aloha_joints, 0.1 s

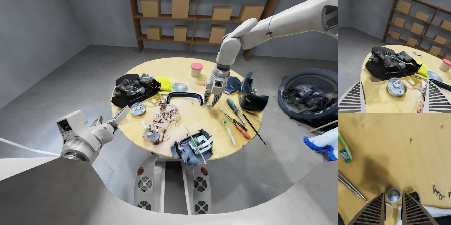R joints 34 -31 -137 -68 1 40 49, 408 -221 29, -1 1 -100, 32 95 0, 33. L joints 142 -17 -9 -168 -18 32 -10, 214 252 175, 93 -1 -38, 12 -94 33, 119. Base. Head 0 50. Camera -115 23 572, 64 0 -77, 0 -100 0
[2.475, -0.294, -0.154, -2.931, -0.315, 0.556, -0.178, 0.99, 0.587, -0.540, -2.393, -1.190, 0.011, 0.694, 0.852, 0.28, 0.000, 0.000, 0.000, 0.000, 0.875]

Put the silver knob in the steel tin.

[2.475, -0.294, -0.154, -2.931, -0.315, 0.556, -0.178, 0.99, 0.579, -0.537, -2.393, -1.183, 0.007, 0.692, 0.847, 0.29, 0.000, 0.000, 0.000, 0.000, 0.874]
